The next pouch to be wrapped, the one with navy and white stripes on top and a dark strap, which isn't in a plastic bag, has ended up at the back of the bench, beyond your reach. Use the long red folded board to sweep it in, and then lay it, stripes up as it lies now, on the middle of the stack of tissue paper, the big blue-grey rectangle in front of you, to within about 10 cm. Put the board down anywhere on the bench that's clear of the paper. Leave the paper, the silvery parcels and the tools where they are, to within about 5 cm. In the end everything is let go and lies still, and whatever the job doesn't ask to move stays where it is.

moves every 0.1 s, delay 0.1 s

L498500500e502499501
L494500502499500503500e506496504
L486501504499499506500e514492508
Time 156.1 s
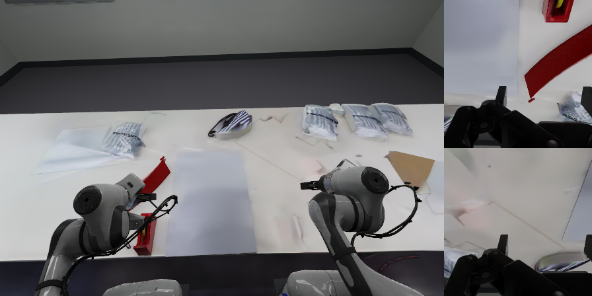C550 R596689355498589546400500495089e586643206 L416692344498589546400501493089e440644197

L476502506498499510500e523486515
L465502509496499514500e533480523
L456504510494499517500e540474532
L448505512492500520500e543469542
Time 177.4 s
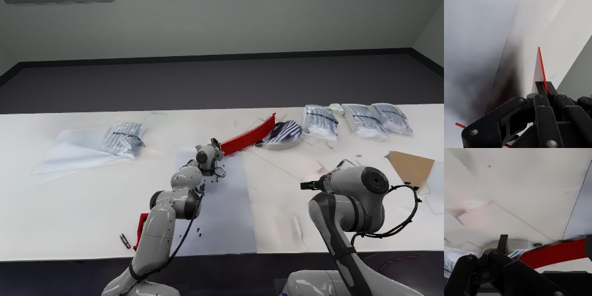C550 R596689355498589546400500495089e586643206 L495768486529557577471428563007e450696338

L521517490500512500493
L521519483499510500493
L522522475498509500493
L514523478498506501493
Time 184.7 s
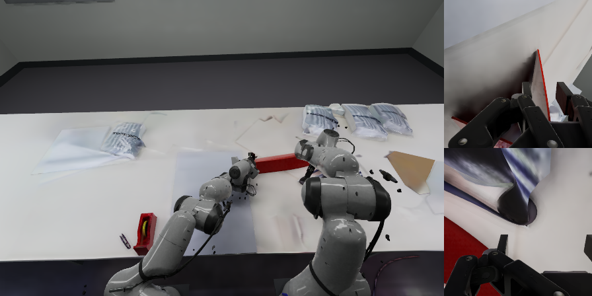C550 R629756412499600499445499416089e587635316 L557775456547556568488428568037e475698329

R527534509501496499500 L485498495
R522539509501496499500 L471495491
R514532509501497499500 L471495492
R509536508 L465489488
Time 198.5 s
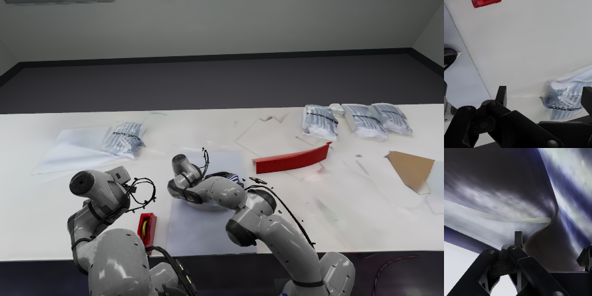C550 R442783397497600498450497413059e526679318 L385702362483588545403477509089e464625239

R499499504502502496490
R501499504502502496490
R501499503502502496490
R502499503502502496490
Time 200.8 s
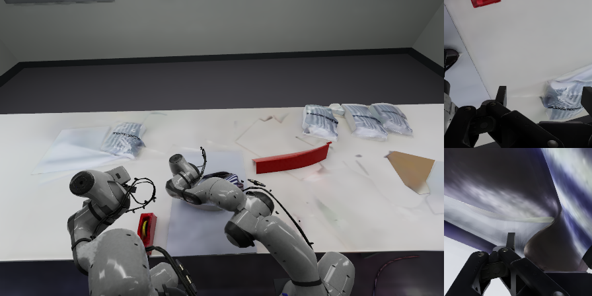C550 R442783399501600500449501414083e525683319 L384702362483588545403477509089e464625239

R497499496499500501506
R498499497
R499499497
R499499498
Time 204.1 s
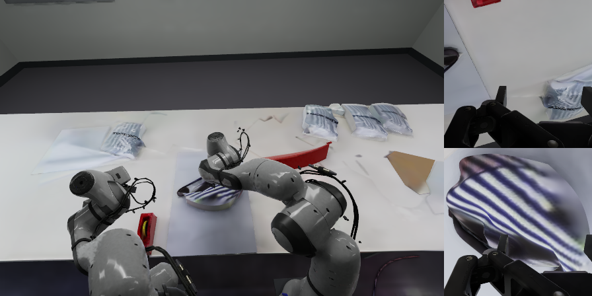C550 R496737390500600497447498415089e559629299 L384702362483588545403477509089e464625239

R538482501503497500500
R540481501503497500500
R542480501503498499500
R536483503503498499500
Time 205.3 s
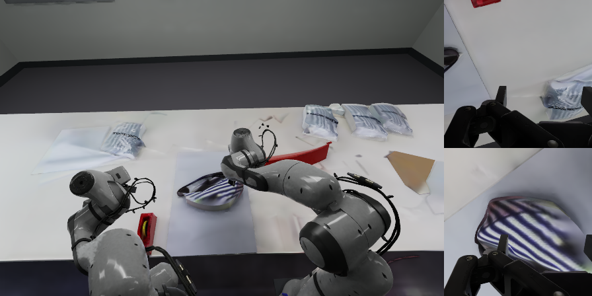C550 R519728387499600498447498415089e572621288 L385702362483588545403477509089e464625239

R515491507502498498500
R516491507502498498500
R513491508502498498500
R510492508502498498500
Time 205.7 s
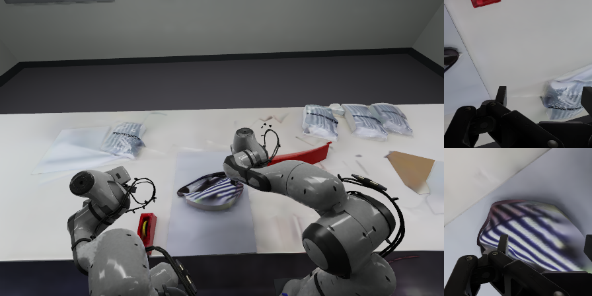C550 R522727386499600498447498415089e574621287 L385702362483588545403477509089e464625239

R507493509502497498500
R506493509502497498500
R506494510501498498500
R506494510502498498500
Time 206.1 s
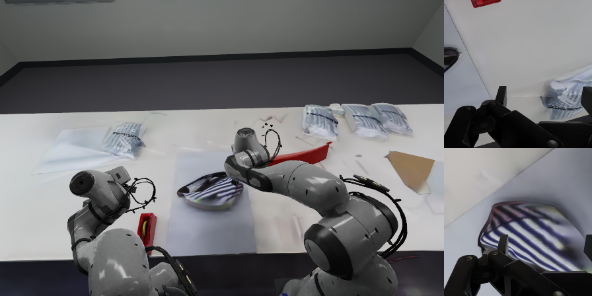C550 R522727386499600499448498415089e574621286 L385702362483588545403477509089e464625239

R505494509
R502494508
R500496506
R499498504
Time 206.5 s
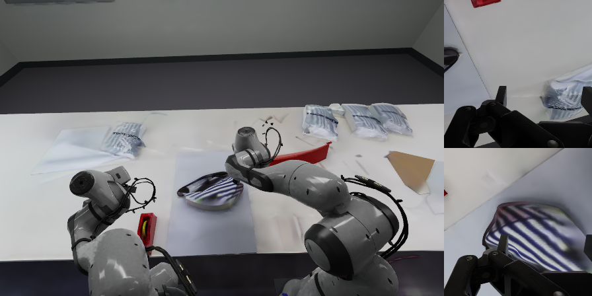C550 R524726388500600501449500414089e574621286 L385702362483588545403477509089e464625239

R499500502
R499502501
R499502501
R499503501
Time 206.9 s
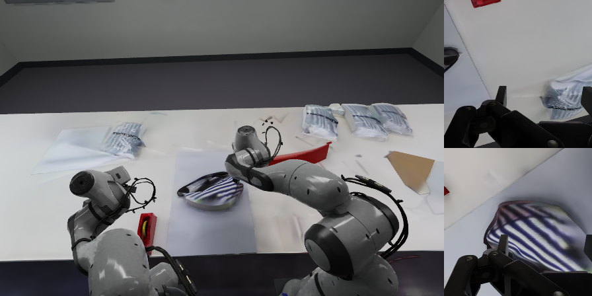C550 R524725388500600500449500414089e574621286 L385702362483588545403477509089e464625239

R499503501
R499502501
R499501501
hold
hold
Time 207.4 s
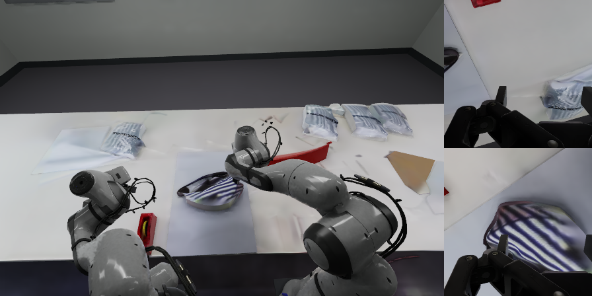C550 R524726389500600500449500414089e574621286 L384702362483588545403477509089e464625239

hold
hold
hold
hold
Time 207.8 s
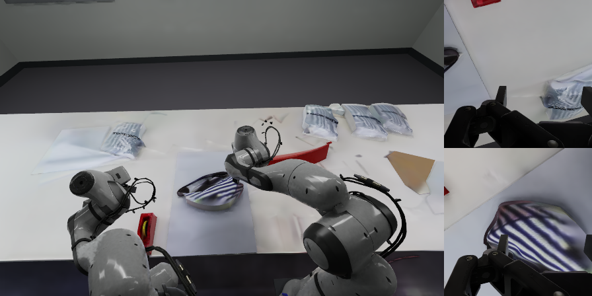C550 R524726389500600500449500414089e574621287 L385702362483588545403477509089e464625239

hold
hold
hold
hold
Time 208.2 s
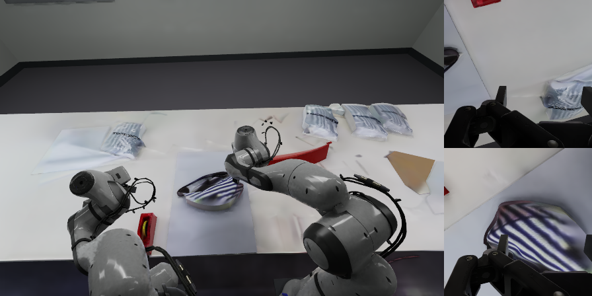C550 R524726389500600500449500414089e574621287 L385702362483588545403477509089e464625239

hold
hold
hold
hold
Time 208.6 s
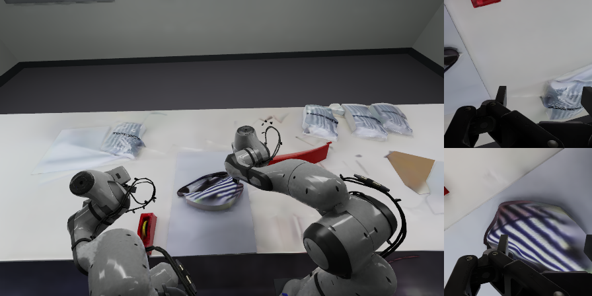C550 R524726389500600500449500414089e574621287 L385702362483588545403477509089e464625239

done
